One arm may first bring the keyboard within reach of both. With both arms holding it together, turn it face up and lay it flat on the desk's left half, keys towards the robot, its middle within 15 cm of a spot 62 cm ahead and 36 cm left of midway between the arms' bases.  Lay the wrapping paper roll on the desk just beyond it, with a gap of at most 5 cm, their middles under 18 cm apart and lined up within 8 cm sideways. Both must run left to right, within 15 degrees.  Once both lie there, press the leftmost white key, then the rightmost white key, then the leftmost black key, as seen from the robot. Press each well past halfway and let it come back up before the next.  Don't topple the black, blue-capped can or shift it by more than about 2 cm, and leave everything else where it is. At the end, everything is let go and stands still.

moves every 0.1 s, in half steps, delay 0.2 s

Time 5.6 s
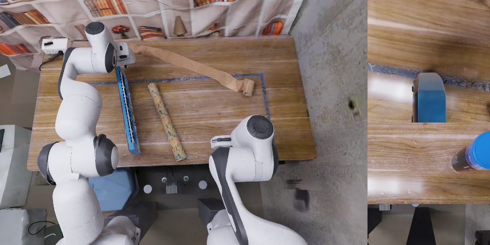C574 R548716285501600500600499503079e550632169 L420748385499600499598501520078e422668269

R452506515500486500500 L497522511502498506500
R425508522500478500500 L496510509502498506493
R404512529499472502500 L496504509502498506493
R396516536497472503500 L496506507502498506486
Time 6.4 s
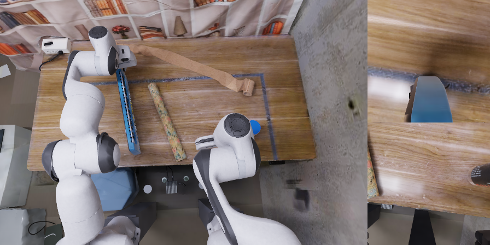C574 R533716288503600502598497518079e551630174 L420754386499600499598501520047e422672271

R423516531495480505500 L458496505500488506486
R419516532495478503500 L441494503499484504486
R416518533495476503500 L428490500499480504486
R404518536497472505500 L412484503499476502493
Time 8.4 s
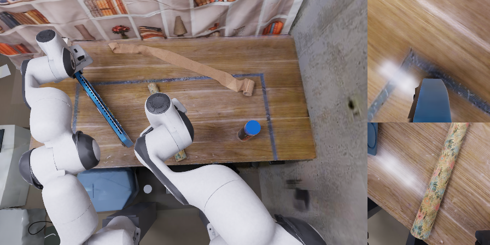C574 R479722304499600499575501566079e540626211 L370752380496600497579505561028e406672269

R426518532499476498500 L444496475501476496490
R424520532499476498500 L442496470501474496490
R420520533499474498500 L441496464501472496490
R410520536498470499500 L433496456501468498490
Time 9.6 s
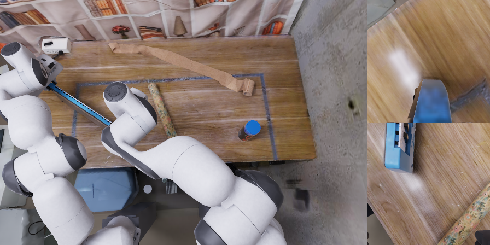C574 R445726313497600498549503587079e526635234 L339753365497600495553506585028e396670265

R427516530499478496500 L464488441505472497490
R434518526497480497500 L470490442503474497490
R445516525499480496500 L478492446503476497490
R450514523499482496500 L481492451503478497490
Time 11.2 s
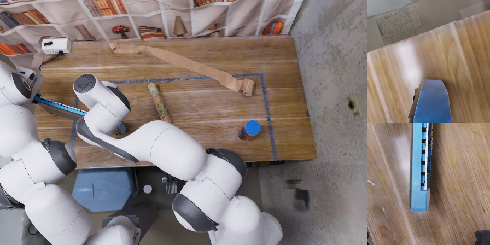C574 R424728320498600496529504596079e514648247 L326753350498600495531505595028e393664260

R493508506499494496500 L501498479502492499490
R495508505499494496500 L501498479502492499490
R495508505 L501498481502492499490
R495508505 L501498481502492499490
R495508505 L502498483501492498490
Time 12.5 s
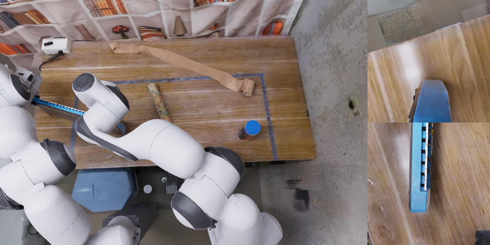C574 R423729321499600496527504596079e513649248 L325753348498600496528505596028e393663259

L511498503
L512498505
L510498506
L510498508
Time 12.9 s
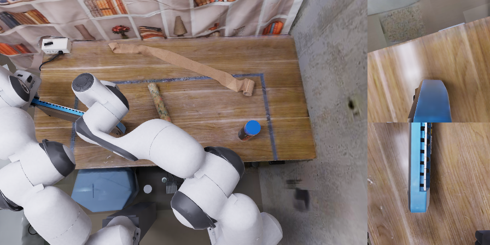C574 R423729321499600496527504596079e513649249 L325753346499600496527504596028e394662258

L510498508
R493528496 L510498508
R486558493 L510498508
R481578491502502501500 L510498508
R479596491 L510498508
R483602492502504501500 L510498508
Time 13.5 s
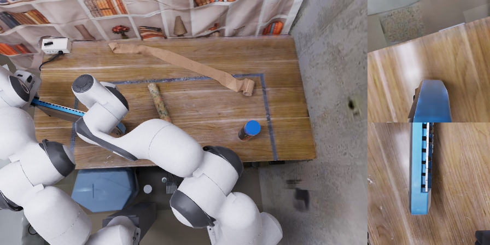C574 R422733320500600495526504597079e512651250 L325753346499600496527504596028e394661258

R492580494502506501500 L510498506
R499572496504508501500 L509500504
R501568498504508501500 L505500503
R505556497504508501500
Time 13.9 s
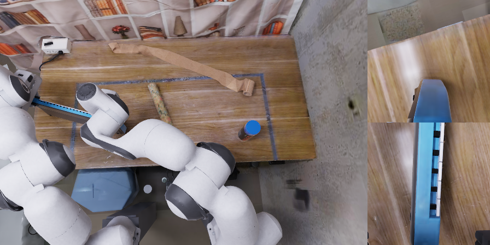C574 R419748319500600494524506597079e509657253 L326753347499600496527504596028e394661258

R505548497504508501500
R505532497504508501500
R506518498506508500500
R506508498506508500493
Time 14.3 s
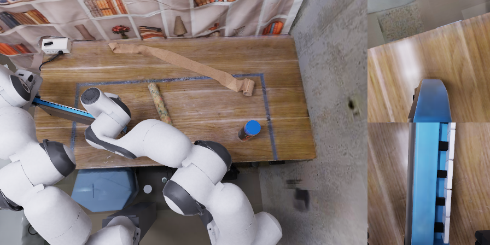C574 R419755319500600494524506597079e508659255 L326753347499600497527504596028e394661258

R506502498506508500493
R506502498504508501486
R506502498504508501486
R507500496504506501486
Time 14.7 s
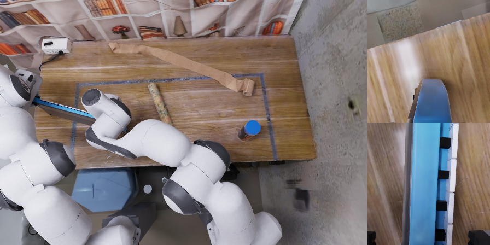C574 R419757319500600495524505597065e507660255 L326753347499600497527504596028e394661258

R507500496504506501486
R507500496504506499486
R509498496504504499486
R507498494502504499486
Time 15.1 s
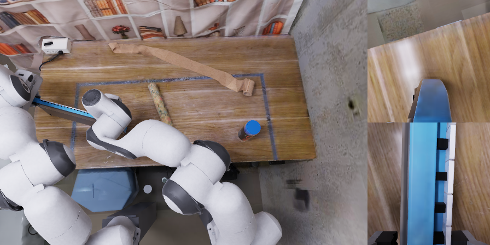C574 R418757320499600495525505597034e507660255 L326753347499600496527504596028e394661258

R507498494502504499486
R507498494502504499493
R507498494502504499493
R508490500504500499493 L496492493502496499490
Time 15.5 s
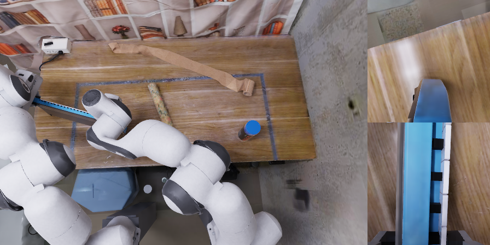C574 R418757320499600496525504597031e507660255 L326753347500600496527504596028e394661258

R512482507506498498490 L495486487504492499490
R514468521514490496490 L492478477512486497490
R517454533522484496490 L489468466520480497490
R515452540531480494490 L487468458532476496490
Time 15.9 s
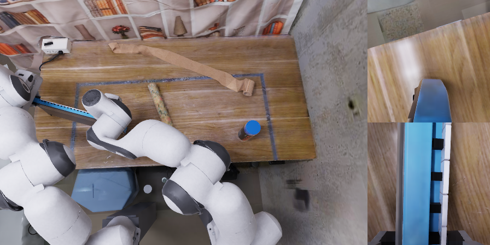C574 R419757321500600497525502597031e507660255 L327753347500600497526503597028e394660257

R513452542538476494490 L485472452540474494490
R512460538544478495490 L488484454548476496490
R513466534548478496490 L490494455553478496490
R511476526551482497490 L493502458555480498490
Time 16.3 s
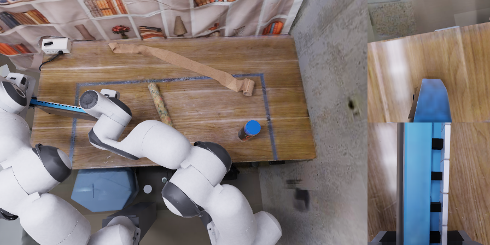C574 R420752329503599516513484598031e507658253 L325749343503599514514486598028e394654252

R509480520551484499490 L496506462556482500490
R508488516550486501490 L495510466554484502490
R507492513550486501490 L496510468553484505490
R505496511549488504490 L495510472553486507490
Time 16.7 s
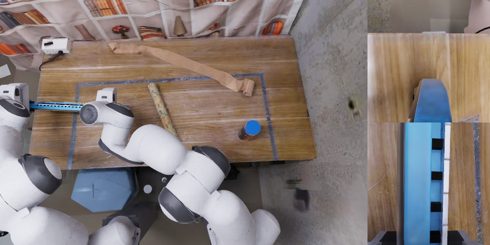C574 R421752336503590543502457590031e504657250 L325750339505591542503458591028e392648244

R502496508549490504490 L492510477552486507490
R499500502549492506490 L489510482552488509490
R494506502550492508490 L484512486550490510490
R491512498550494508490 L481520492550492510490
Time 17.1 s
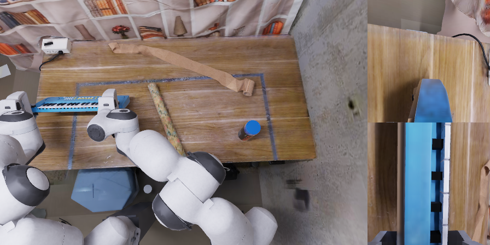C574 R423754340501574567497433574031e500657245 L327752337502575566497434575028e386647238

R491518498549496506490 L479528499552494507490
R489518497550498503490 L478534504553496505490
R489518497550498503490 L477536508553498505490
R486514495552498503490 L475532509555498504490
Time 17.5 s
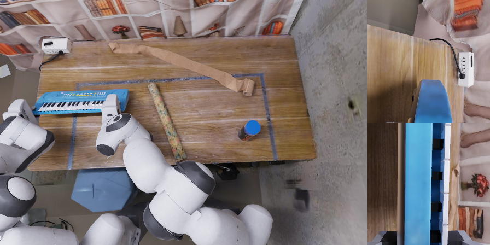C574 R423756341497553585497415553031e493660239 L327754335498554584498416554028e379648233

R487512497552498503490 L475526507555496504490
R487512497549498504490 L477524506550496503490
R489512497544498503490 L478522504547494504490
R491512496532498502490 L480522503534494503490
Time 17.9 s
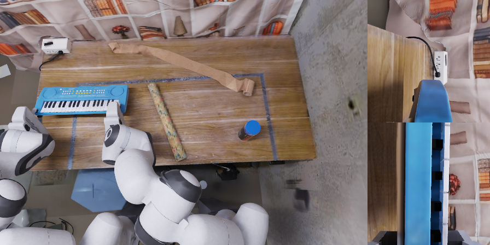C574 R423759341497532595499405532031e486665234 L327757336499533595498405533028e373652231

R491510498521498501490 L482520503523494502490
R492512500502496499490 L480522503504494501490
R490514501487496499490 L481522505490494501490
R490520503473496499490 L481528505475494500490
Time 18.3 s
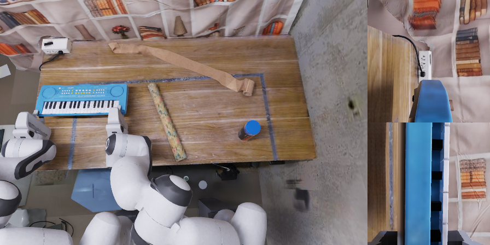C574 R423761340497517598499401517031e482669231 L327760336499518598499402518028e368656230

R490524503463498499490 L482532509465494501490
R493516504468500498490 L483522513471496501490
R492510502468502498490 L483516513471498501490
R491508498466502497490 L482516509469498500490
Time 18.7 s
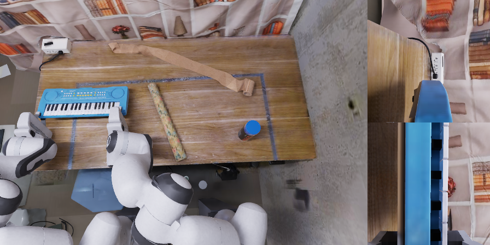C574 R423766340495529596499404529031e483670233 L327765335497530595498405530028e369657231

R492506494470502497490 L480514503471498501490
R493504496472502497490 L482512503473500501490
R495504495472502497490 L484512502475500500490
R493504496475500498490 L484512502477500500490
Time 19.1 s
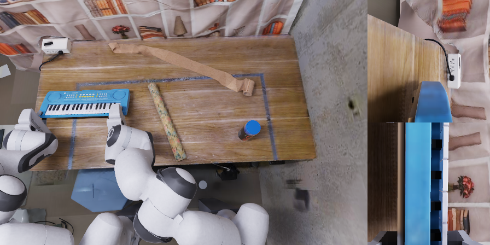C574 R423768341496541591498409541031e485669237 L327767336497542591498409542028e371657234

R495502497479500497490 L484512502482500501490
R495498497485500498490 L484508502488500501490
R495496497489500499490 L484506502492500500490
R495496495491500498490 L484508500494500500490
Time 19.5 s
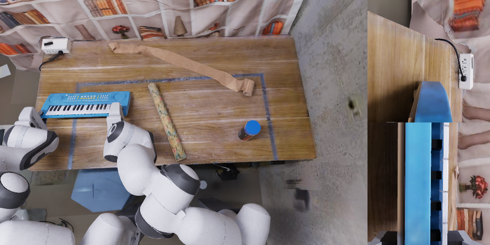C574 R423770340496548588498412548031e486669239 L326768336497549587498413549028e372657236

R495496495491500498490 L484508500494500502490
R495496495491500498490 L484508500494500502490
R495496495491500498490 L484508500494500502490
R495496495491500498490 L484508500494500502490
R495496495491500498490 L484508500494500502490
R495498497493500498490 L485508500
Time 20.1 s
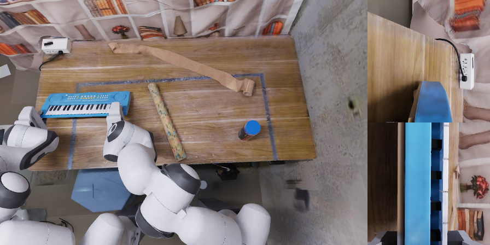C574 R422770340496549587498413548031e487669240 L326768336497549587498413549028e372657236

R498498499493498498490 L487510499
L487512497
L487512497
R497504497 L489514497
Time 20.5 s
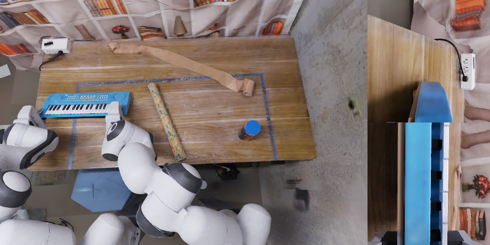C574 R422769340497550586498414550031e487668240 L326767336497551586498414551028e373656236

R497504497 L489514497
R497504497 L489514497
R498508494494498500540 L487518491494498500540
R497510490489498499540 L488520487490498501540
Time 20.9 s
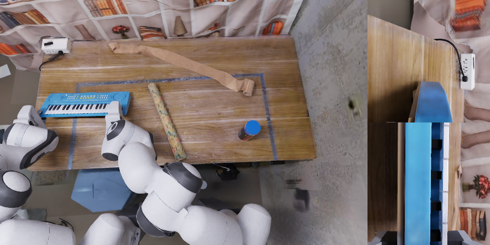C574 R422769340497551586498414551031e488668240 L326767337497551586498414551028e373656237

R502514491489500499539 L489528482486500502540
R510512499492504500517 L491530482482502503520
R515514502492506500500 L493532481482502503500
R518516504492506500500 L493534481482502503500
